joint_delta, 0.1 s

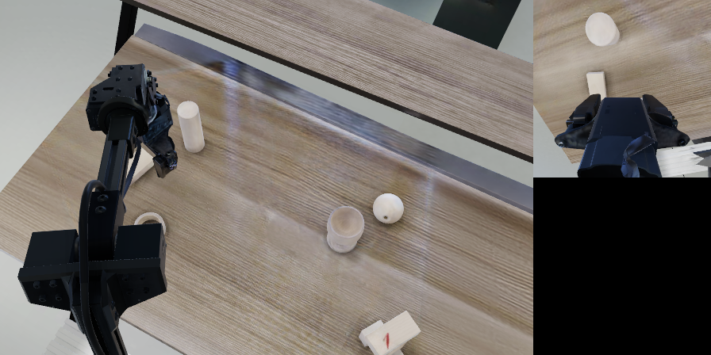R joints 32 18 3 1 68 49, 303 197 97, 1 2 -100, -30 -95 -2, 55. Camera -2 -134 810, 42 22 -88, 46 -89 0

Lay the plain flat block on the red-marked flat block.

R538557443493505515501
